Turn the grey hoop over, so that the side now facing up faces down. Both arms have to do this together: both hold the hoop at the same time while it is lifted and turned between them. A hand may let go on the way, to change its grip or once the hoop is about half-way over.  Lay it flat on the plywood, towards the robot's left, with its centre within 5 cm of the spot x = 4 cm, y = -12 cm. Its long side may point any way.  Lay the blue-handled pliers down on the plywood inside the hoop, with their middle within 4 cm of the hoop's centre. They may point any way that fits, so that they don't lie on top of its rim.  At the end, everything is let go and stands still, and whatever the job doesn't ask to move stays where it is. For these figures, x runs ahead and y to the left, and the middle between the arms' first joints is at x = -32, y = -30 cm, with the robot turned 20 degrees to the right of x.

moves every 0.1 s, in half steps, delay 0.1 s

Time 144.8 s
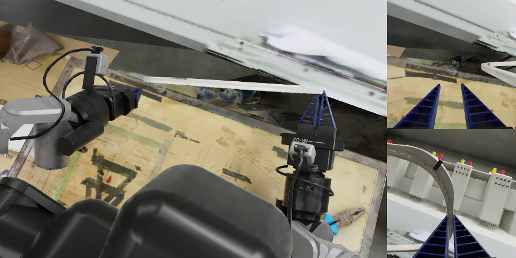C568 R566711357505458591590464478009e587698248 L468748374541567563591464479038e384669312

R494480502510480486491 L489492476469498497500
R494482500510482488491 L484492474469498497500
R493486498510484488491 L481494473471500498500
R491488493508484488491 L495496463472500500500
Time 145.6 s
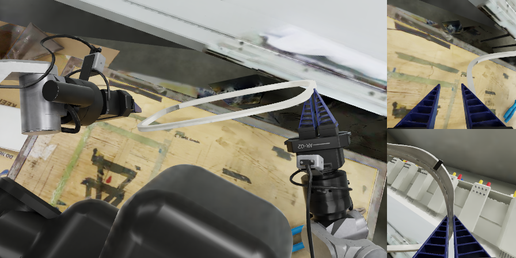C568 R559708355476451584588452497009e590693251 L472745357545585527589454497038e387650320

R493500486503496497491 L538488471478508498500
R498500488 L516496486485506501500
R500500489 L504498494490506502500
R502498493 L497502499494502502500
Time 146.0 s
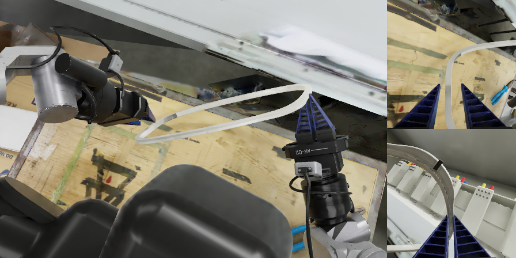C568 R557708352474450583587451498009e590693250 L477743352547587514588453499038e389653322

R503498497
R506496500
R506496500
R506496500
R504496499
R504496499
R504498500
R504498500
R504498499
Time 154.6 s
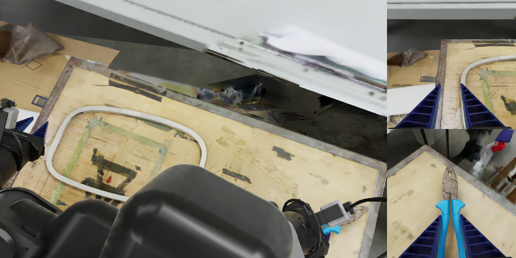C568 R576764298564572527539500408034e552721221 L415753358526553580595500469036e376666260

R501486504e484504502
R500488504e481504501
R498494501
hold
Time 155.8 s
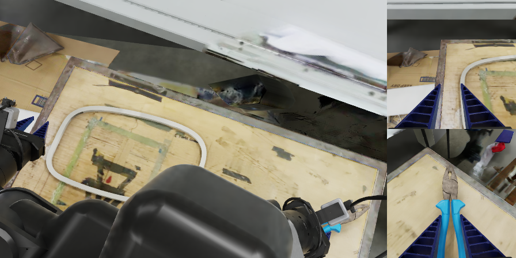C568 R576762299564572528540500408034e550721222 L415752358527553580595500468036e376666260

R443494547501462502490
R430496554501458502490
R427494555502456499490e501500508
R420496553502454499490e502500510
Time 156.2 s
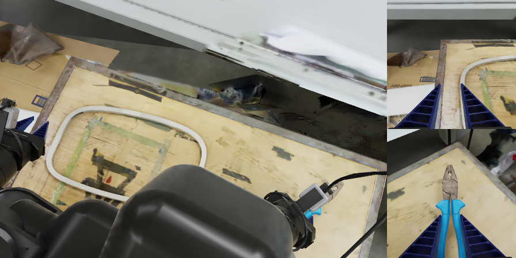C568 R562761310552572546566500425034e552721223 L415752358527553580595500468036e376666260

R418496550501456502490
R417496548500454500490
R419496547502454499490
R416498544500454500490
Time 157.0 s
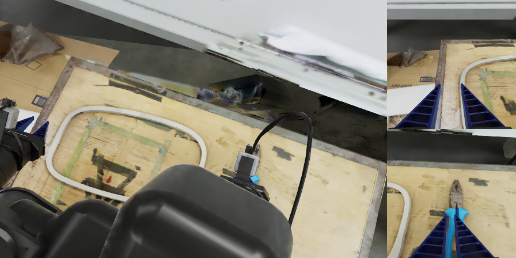C568 R527760328512572568598501482000e557720233 L415752358527553580595500468036e376666260

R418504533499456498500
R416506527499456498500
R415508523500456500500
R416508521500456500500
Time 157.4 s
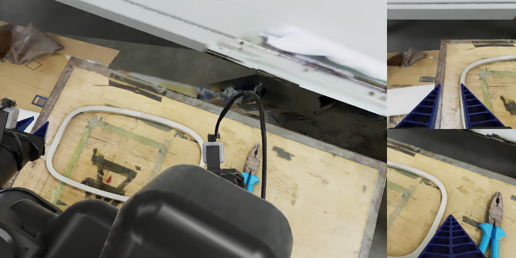C568 R511760334492572569599500511000e560717241 L415752358527553580595500468036e376666260

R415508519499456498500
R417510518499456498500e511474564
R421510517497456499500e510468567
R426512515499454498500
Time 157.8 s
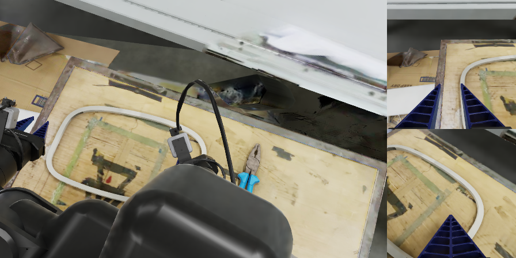C568 R491762338467572561588500547000e561712254 L415752358527553580595500468036e376666260

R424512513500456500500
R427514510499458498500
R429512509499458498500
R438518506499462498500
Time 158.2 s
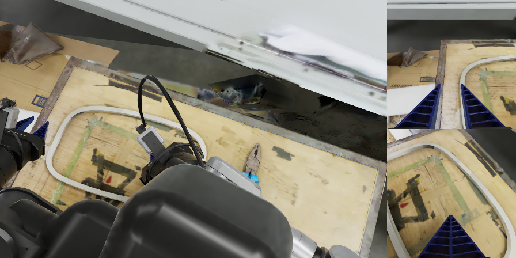C568 R474763340448571547567501574000e559706266 L415752358527553580595500468036e376666260

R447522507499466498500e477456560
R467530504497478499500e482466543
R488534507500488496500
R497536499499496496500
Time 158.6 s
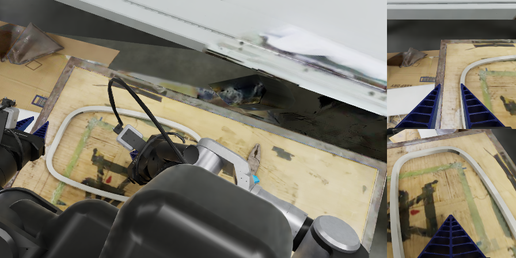C568 R465768341441571537553500585000e555700274 L415752358527553580595500468036e376666260

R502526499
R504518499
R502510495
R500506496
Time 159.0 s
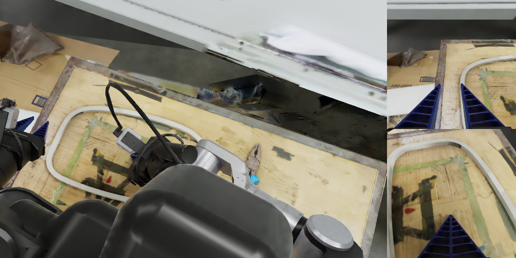C568 R465770342441572537553499585000e553701275 L415752358527553580595500468036e376666260

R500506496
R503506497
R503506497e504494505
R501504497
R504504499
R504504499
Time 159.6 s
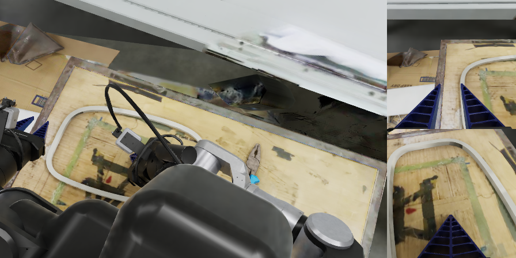C568 R465770341441572537553499585000e553700275 L415752358527553580595500468036e376666260

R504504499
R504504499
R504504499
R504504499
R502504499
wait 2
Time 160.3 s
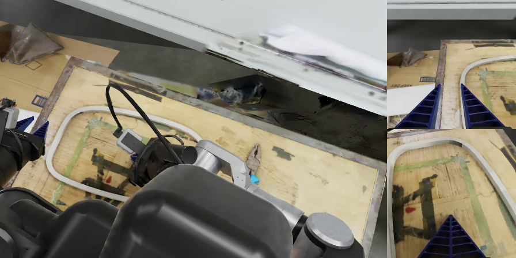C568 R465771341441572537553500585000e553700275 L415752358527553580595500468036e376666260

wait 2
R499492498500500500540
R499486498500500500540
R513472501500504500540
R527460503500512500540
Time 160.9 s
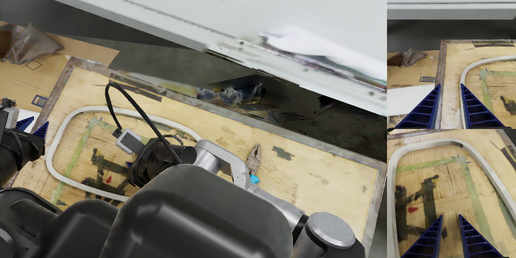C568 R466768341442573537554501584043e556700274 L415752358527553580595500468036e376666260

R548462502503524501526
R563470496501534502511e549512467
R575482489499538503500e546518457
R575480489503538501500
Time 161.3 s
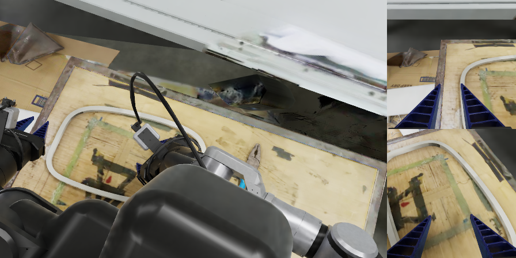C568 R478763341451572548570500571069e563701270 L415752358527553580595500468036e376666260

R577488484500542500500
R575486485501542502500
R575490483501542502500
R576492480501542502500
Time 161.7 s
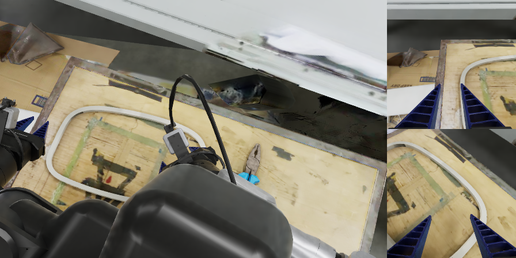C568 R495760339468572562589499546069e568706259 L415752358527553580595500468036e376666260

R572494475499540503500
R574496475498542501500
R573498473500542500500
R572502469501542502500
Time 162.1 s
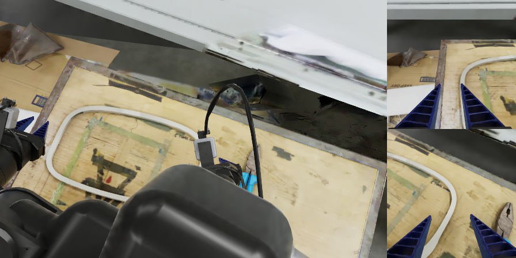C568 R511759334489572568599500517069e569711249 L415752358527553580595500468036e375666260

R571506467500542500500
R570506465500542500500
R564508465501540502500e478520453
R560510465498536501500e477520455
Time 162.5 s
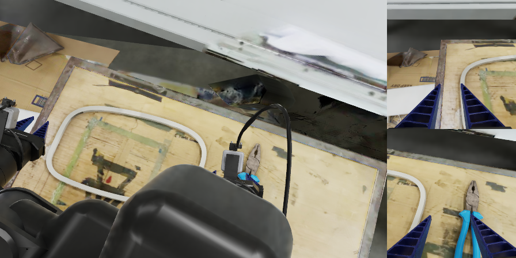C568 R526760328510571569599500486069e567715241 L415752358527553580595500468036e375666260

R539508473498526501500
R524502485501516502500
R511500494501508502500
R506500498
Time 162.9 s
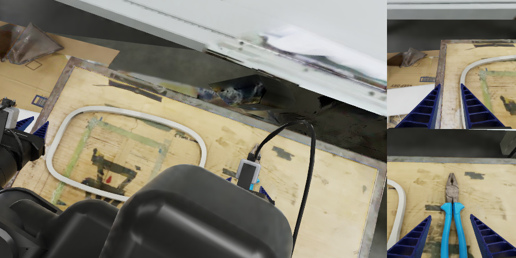C568 R533762323520572566595500470069e564717235 L415752358527553580595500468036e375666260

hold
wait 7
R503522501500500500496
R503542503
R501544497497498499491
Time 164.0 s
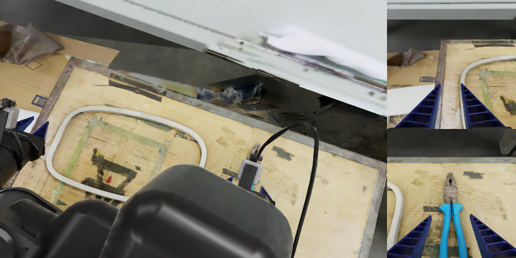C568 R534766324521572566595501469066e564717234 L415752358527553580595500468036e375666260

R499536496497498499493
R499524498499498498484
R499516498500498500487
R499506498500498500460
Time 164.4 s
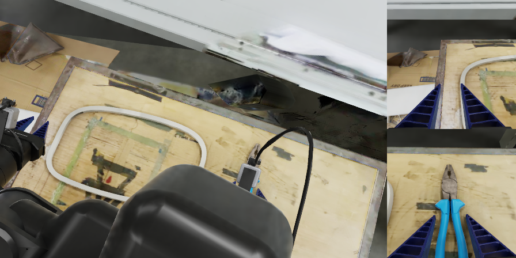C568 R534771324521572566595500470048e564717233 L415752358527553580595500468036e375666260

R501504497500500500460
R497502499500500500466
R499502498500500500466
R499502498500498500466
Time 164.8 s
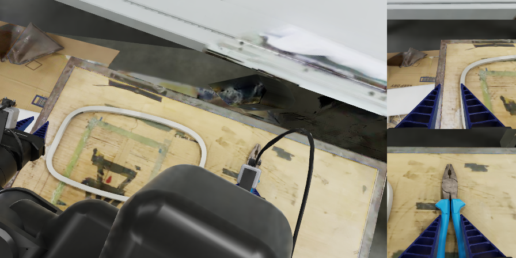C568 R534771324521572566595501469034e564717233 L415752358527553580595500468036e375666260

R497490499
R499478498
R498458501
R498442507
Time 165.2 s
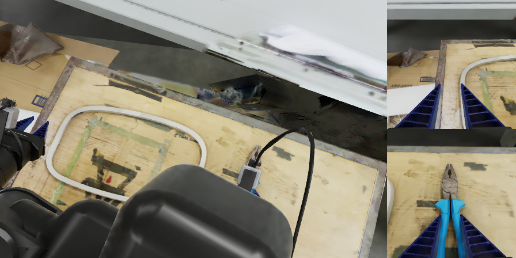C568 R534768322521573565595500469034e565717233 L415752358527553580595500468036e375666260

R497458510
R496482508
R497494503
R498494505
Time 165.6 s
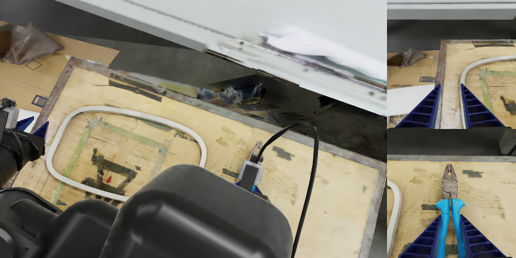C568 R534763323521572566595500470034e565717234 L415752358527553580595500468036e375666260

R498494505
R498494505
R498494505
R498494505
R499496503
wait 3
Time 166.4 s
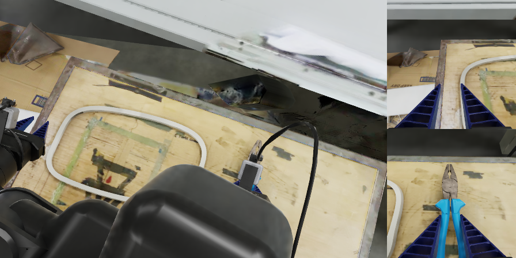C568 R534763323520572566595501470034e565717235 L415752358527553580595500468036e375666260

R489498506499496498490
R480498510499490498490
R454496519500476500490
R435496526500466500490
R425494532500460500490
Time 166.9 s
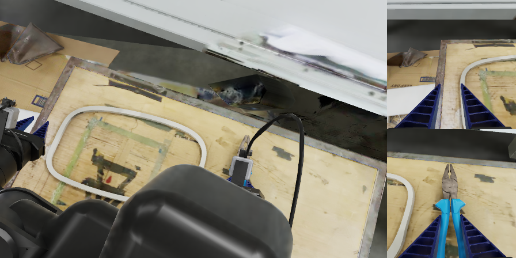C568 R525762327510572569599500486034e565716239 L415752358527553580595500468036e375666260

R418494533500458500490
R418494531500456500490
R417498529500456500490
R421500527502458499490
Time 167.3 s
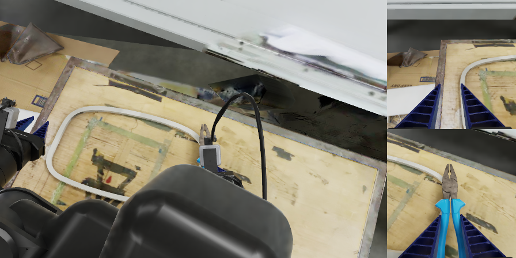C568 R509761332490572568599501514034e566713247 L415752358527553580595500468036e375666260

R419502524502458499490
R420504521499458498490
R422506520499456498490
R424508520500456500490
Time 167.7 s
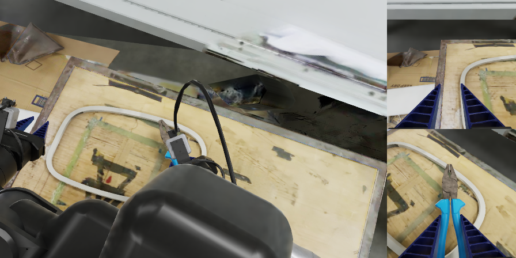C568 R490761337466572560587500549034e565708259 L415752358527553580595500468036e375666260

R427510516500458500490
R426512515502458499490
R428514514502458499490
R438518512499464498490
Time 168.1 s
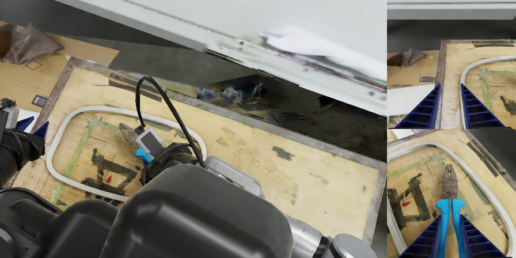C568 R475763340449572548569501572034e562703268 L415752358527553580595500468036e375666260

R449520513499468498490
R469528507499480498490
R488534507499492498490
R496532500
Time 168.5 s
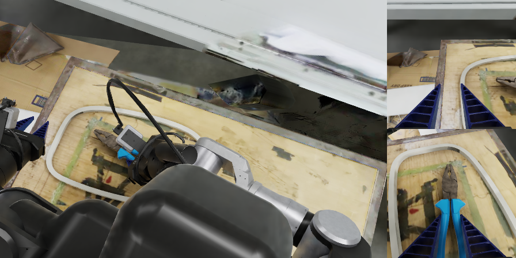C568 R465768341441572537553500585034e555698276 L415752358527553580595500468036e375666260

R498524501e494494507
R499514498e500494506
R501506497
R501504497
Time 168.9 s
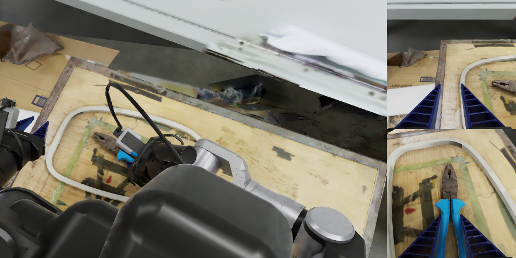C568 R465771342441572537553500585034e554698277 L415752358527553580595500468036e375666260

R501504497
R503504497
R501504497
R501504497
R501506497
R501504497
R501504497
R504504499
R504504499
R501504497
R501504497
R504504499
R504504499
R501504497
R501504497
R504504499
R504504499
R501504497
R501504497
R504504499
R504504499
R501504497
R501504497500500500524
R504502499500500500524
R503492497500500500520
R505482496
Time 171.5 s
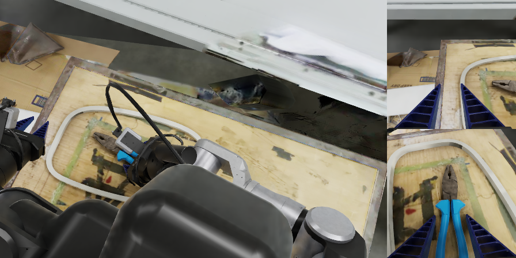C568 R465770341441571537553500585055e555697277 L415752358527553580595500468036e375666260

R519462495
R535448491e550470507
R550438486e565464502
R557438476
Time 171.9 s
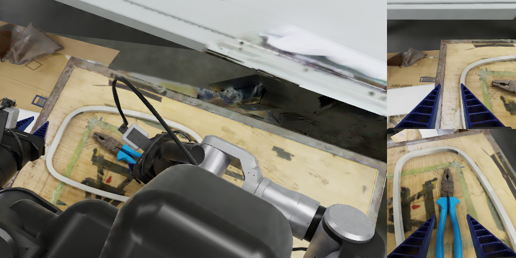C568 R471759340441571537553500585057e563693277 L415752358527553580595500468036e375666260

R545454483
R526470490
R512488493
R506500498
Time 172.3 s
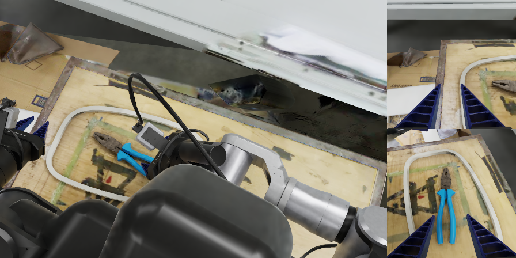C568 R478752337440571537552499585057e571689276 L415752358527553580595500468036e375666260

R503504497
R504504499
R504504499
R504504499
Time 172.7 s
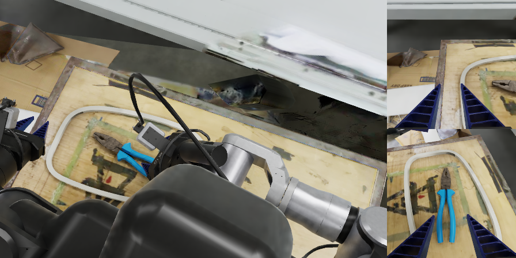C568 R478752337440571537552499585057e572689276 L415752358527553580595500468036e376666260

R504504499
R504504499
R502504499
hold
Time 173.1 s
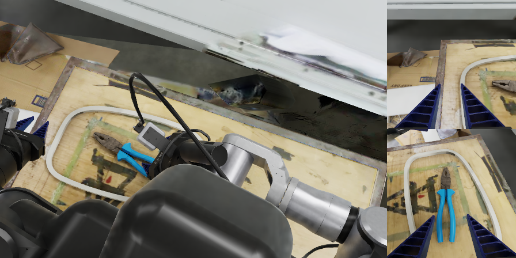C568 R478752337441571537552500585057e572689276 L415752358527553580595500468036e376666260

hold
hold
hold
hold
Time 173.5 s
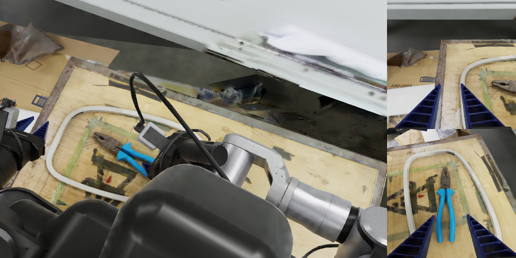C568 R478752337441572537553500585057e572689276 L415752358527553580595500468036e376666260

done
